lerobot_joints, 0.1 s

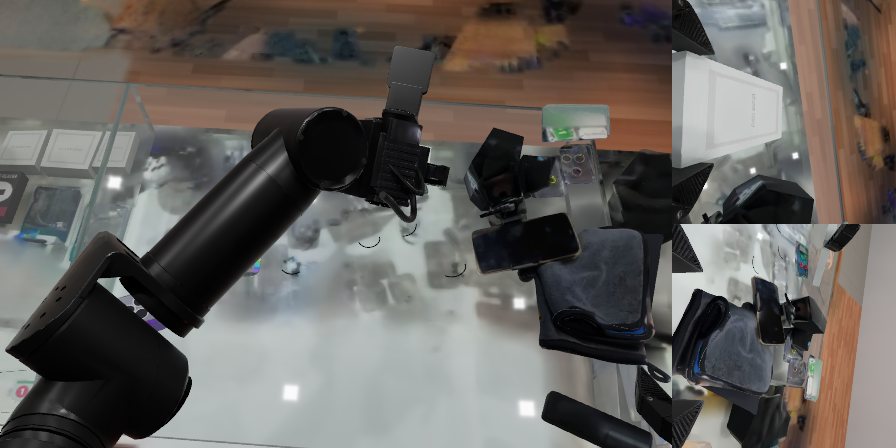R joints 22 -9 -30 -154 9 67 52, 372 -344 177, 79 18 -58, 25 -97 3, 103. L joints -67 3 -52 -57 89 54 55, 645 -32 128, 53 -10 -84, -18 -98 1, 92. Camera 164 27 804, 49 3 -87, 7 -100 0
{"right_j1.pos": 22.2, "right_j2.pos": -8.6, "right_j3.pos": -30.4, "right_j4.pos": -153.9, "right_j5.pos": 9.4, "right_j6.pos": 67.5, "right_j7.pos": 51.8, "right_grip.pos": 100, "left_j1.pos": -66.9, "left_j2.pos": 3.1, "left_j3.pos": -52.0, "left_j4.pos": -56.7, "left_j5.pos": 89.1, "left_j6.pos": 53.9, "left_j7.pos": 54.7, "left_grip.pos": 89}

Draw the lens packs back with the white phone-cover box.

{"right_j1.pos": 22.2, "right_j2.pos": -8.6, "right_j3.pos": -30.4, "right_j4.pos": -153.9, "right_j5.pos": 9.4, "right_j6.pos": 67.5, "right_j7.pos": 51.8, "right_grip.pos": 100, "left_j1.pos": -67.3, "left_j2.pos": 1.5, "left_j3.pos": -54.1, "left_j4.pos": -52.8, "left_j5.pos": 86.4, "left_j6.pos": 51.9, "left_j7.pos": 50.9, "left_grip.pos": 49}
